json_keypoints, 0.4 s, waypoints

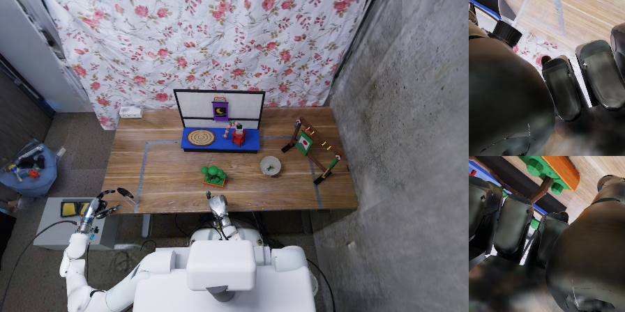R 356 77 98, 49 29 -82, -84 -9 -53, 48, tips -3 -142 241, -1 -202 242, 9 -149 145, 31 -152 139, 49 -153 126. L 344 561 133, 46 -77 -44, 82 56 -11, 82, tips -43 126 229, -44 223 226, -17 159 128, 3 162 122, 21 171 111. Camera -80 -21 1379, 48 -2 -88, -2 -100 1
{"right": {"points": [297.7, 42.0, 196.4, 385.2, 79.7, 115.8, 327.5, 73.6, 79.4], "thumb": [-2.6, -142.2, 241.2], "index": [-1.4, -201.5, 241.9], "middle": [9.1, -149.4, 144.7], "ring": [30.7, -152.4, 138.6], "little": [49.4, -153.1, 126.4]}, "left": {"points": [289.0, 653.3, 186.7, 386.1, 589.3, 127.8, 302.1, 532.7, 139.0], "thumb": [-43.0, 126.2, 229.0], "index": [-44.2, 223.3, 226.0], "middle": [-17.0, 158.5, 127.7], "ring": [3.2, 162.0, 122.0], "little": [20.5, 171.0, 110.8]}}

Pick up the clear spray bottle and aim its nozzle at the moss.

{"right": {"points": [297.6, 42.0, 196.3, 386.1, 79.8, 116.4, 326.5, 73.5, 78.7], "thumb": [-2.3, -143.0, 241.0], "index": [-1.4, -201.4, 241.9], "middle": [9.1, -149.4, 144.8]}, "left": {"points": [298.6, 648.8, 125.4, 399.1, 585.0, 70.9, 313.3, 526.1, 82.4], "thumb": [-43.0, 126.4, 229.0], "index": [-44.1, 223.1, 226.0], "middle": [-17.0, 158.5, 127.8]}}
